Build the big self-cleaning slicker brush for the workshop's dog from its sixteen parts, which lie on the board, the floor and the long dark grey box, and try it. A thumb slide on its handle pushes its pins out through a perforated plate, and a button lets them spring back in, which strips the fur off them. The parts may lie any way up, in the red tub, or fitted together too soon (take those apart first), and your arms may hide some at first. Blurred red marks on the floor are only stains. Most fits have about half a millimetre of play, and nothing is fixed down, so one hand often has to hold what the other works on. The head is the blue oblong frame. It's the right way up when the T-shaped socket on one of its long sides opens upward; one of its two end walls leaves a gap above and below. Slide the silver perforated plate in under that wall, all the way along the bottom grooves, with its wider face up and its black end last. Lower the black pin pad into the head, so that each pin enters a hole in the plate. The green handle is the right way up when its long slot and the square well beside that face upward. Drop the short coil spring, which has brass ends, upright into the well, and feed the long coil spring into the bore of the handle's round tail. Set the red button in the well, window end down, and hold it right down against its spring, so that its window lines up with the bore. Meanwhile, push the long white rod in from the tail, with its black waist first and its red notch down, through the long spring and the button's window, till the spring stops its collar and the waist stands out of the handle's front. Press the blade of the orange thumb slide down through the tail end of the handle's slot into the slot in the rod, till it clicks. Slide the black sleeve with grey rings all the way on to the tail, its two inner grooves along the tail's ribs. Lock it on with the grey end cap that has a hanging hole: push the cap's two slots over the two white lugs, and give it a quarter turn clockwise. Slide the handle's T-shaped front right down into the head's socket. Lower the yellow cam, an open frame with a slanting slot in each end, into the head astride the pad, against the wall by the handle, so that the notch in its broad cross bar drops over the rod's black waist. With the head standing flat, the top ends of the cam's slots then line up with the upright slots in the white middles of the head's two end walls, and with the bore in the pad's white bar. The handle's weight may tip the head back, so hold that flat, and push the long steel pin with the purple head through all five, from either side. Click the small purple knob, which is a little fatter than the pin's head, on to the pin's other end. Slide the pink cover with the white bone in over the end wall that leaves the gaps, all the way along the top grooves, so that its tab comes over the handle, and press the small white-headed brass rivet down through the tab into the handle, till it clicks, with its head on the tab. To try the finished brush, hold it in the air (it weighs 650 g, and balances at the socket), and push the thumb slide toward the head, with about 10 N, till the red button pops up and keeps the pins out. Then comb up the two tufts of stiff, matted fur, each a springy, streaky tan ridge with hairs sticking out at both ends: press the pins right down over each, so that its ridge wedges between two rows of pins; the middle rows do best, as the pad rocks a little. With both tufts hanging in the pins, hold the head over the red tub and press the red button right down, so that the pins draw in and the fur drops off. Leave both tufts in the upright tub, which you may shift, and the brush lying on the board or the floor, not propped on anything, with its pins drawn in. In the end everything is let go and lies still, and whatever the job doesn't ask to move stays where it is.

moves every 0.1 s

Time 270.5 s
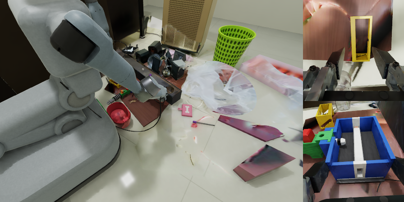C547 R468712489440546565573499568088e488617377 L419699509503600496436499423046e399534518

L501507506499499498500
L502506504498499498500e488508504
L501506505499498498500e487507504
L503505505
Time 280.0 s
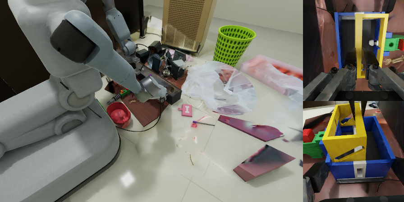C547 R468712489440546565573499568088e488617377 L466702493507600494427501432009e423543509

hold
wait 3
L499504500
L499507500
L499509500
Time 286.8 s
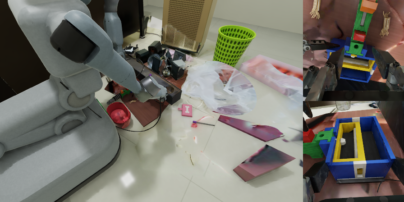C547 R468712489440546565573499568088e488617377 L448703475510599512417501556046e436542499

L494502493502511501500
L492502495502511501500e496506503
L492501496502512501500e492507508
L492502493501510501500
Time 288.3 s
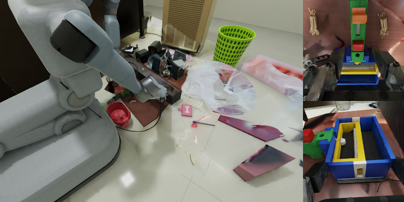C547 R468712489440546565573499568088e488617377 L444707472512598514432498573046e436547500

L502514501e487517511
L502512501e483516513
L502514501
L502515500
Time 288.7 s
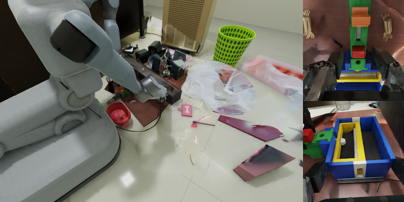C547 R468712489440546565573499568088e488617377 L445712472511598514432498573046e432553502

L502508501e490510507
L502506500499501500500e487509509
L501507500
L502508500
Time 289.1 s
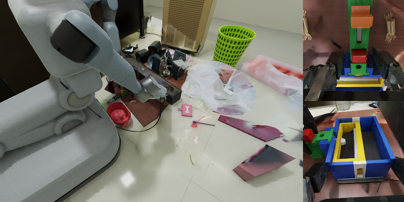C547 R468712489440546565573499568088e488617377 L445715473511598513432498573046e428557504

L502508500
L502508500e491510505
L501507500e489511506
L500505500
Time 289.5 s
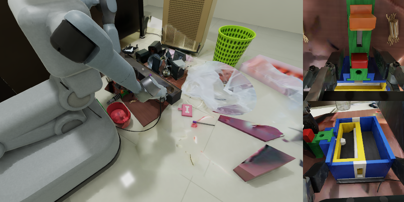C547 R468712489440546565573499568088e488617377 L446718473512598513432498573046e426560505

L501502499499499500460
L501500500500500500460
L500500500500500500464
L500500499500500500475
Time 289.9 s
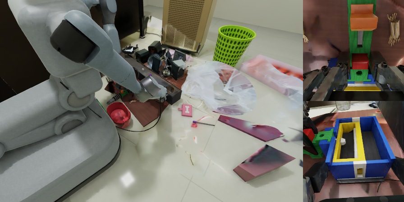C547 R468712489440546565573499568088e488617377 L446718473511599513432498573026e426561505

L500500499500500500475
L500500499500500500475
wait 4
R500500500500500500514
R500500500500500500514
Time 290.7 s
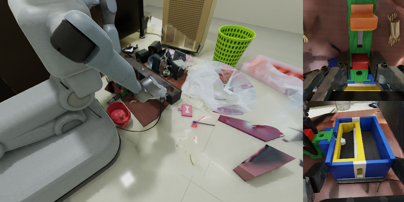C547 R468712489440546565573499568093e488617377 L446718473511599513432498573026e426561505

R499500500500500500512
hold
hold
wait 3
L500500501499500501490
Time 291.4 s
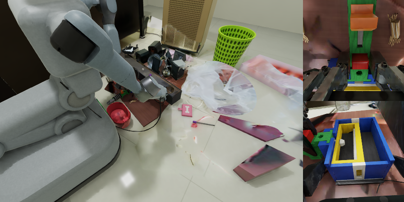C547 R468712489440546565573499568101e488617377 L446718473511599513432498573026e426561505

hold
hold
hold
hold
R509493490
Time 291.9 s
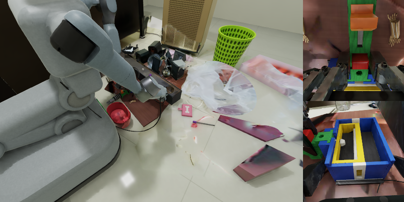C547 R468712489440546565573499568101e488617377 L446718473511599512432498573026e426561505

R518486480
R516488484
R514489487500504501500
R518489484500508502500
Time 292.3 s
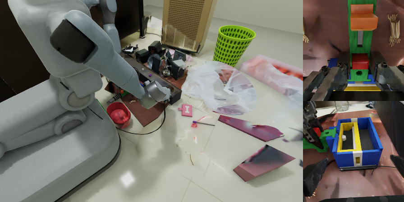C547 R476708481442546567576500565101e495616364 L446718473511599512432499573026e426561505

R517494484499507501500
R515497488499510501500
R517496490499515502500
R523501481497517502500
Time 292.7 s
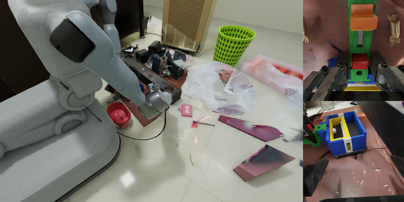C547 R486708474455548575587503550101e496615350 L446718473511599512432499573026e426561505

R522500481497517503500
R520497484498517503460
R521499484498517502460
R522499483498518502460
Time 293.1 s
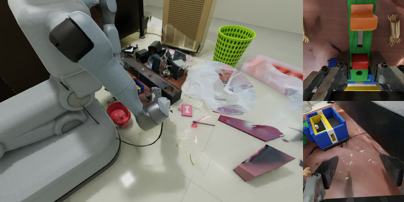C547 R496708467472550582596506529071e495614337 L446718473511599512432499573026e426561505

R522499483498518502474e486501471
R521500483498517502486e485501473
R522499483498517503494
R524500483497518503500
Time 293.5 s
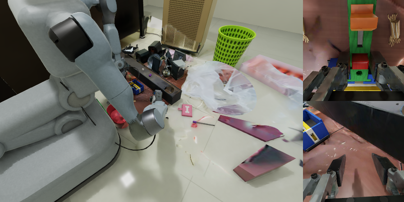C547 R506709458493553584599510503046e490614326 L446718473511599512432499573026e426561505

R524500483497518502500
R522499483498517502500
R523500482498517502500
R524501482497518502500
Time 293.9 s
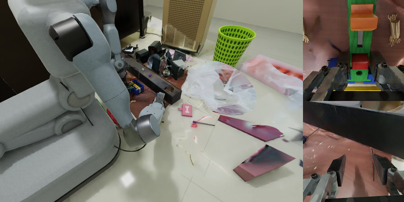C547 R519710449516558580595512472046e485614318 L446718473511599512432499573026e426561505

R523500483497518502500
R523499483498518502500
R524500483498518502500e482506494
R524501483497517502500e482508497
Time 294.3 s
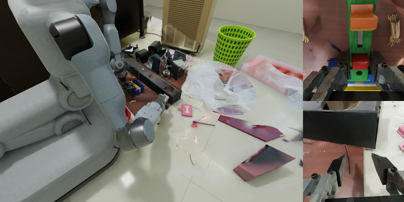C547 R528711440533561572586512451046e481615315 L446718473511599512432499573026e426561505

R523500484498518502500
R525500484498518502500
R522501484498518503500
R524500484498518502500
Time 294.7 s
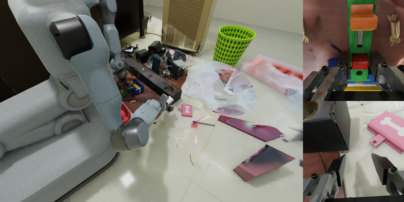C547 R538711432548565558570512429046e475618315 L446718473511599512432499573026e426561505

R524500485498518502500
R524501484498518502500
R524501484497518502500
R524502482497518502500
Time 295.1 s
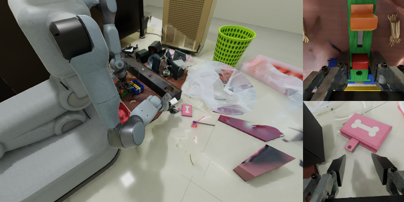C547 R547712423560569541548509413046e471621319 L446718473511599512432499573026e426561505

R526500484498518502500
R527501483498518502500
R527501484497518502500e492511525
R527501483497518502500e493510528
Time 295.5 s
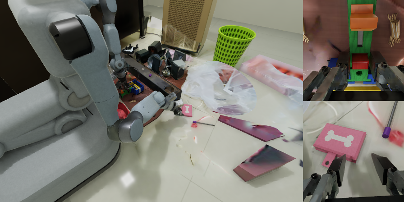C547 R556712415566572521524506403046e468625327 L446718473511599512432499573026e426561505

R527501484498518501500
R517501490499511501500
R514501492499510501500
R515502488498512501500
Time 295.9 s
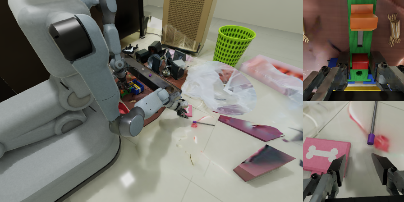C547 R564713408567574504503503400046e468627336 L446718473511599512432499573026e426561505

R516500491499511501500
R510500496500506501500
R508500496500506501500
R508501495499507501500
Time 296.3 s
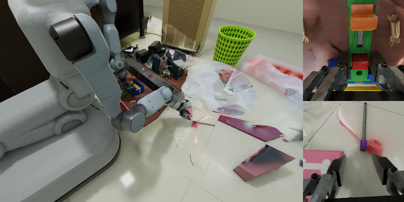C547 R568713405566575496493501400046e469628341 L446718473511599512432499573026e426561505

R509500497500506500500e511498508
R507500497500505500500e512497505
R507500495499504500500
R507500497499504500500
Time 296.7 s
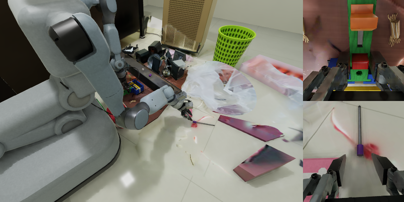C547 R570713403566575491486500401046e472627344 L446718473511599512432499573026e426561505

R507501497499505501500
R505500499500504501500
R503500500
Re504498499
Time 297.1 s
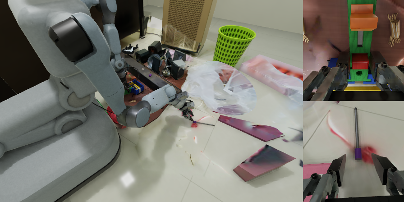C547 R572713402565575488482499402046e474627346 L446718473511599512432499573026e426561505

Re504498499
R501499501
hold
hold
R503508500500500500491
